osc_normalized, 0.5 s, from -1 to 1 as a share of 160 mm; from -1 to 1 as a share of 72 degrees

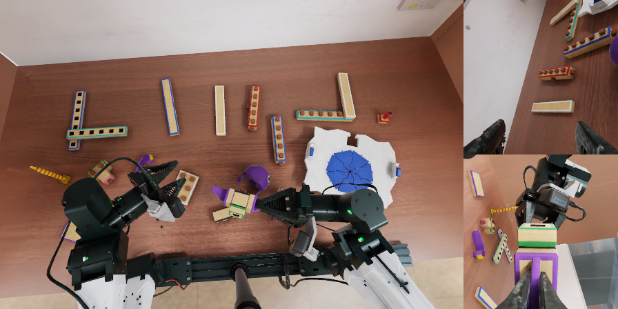R 135 -37 256, 9 100 1, 18 -3 98, 5. L 222 147 237, 61 -75 -27, -60 -20 -78, 46. Camera 72 31 786, 32 -2 -95, -7 -100 0

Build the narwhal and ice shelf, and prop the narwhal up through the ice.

[0.000, 0.005, -0.004, 0.000, 0.000, 0.000, 1.00, 0.204, 0.447, -0.174, -0.139, 0.252, 0.433, -0.33]
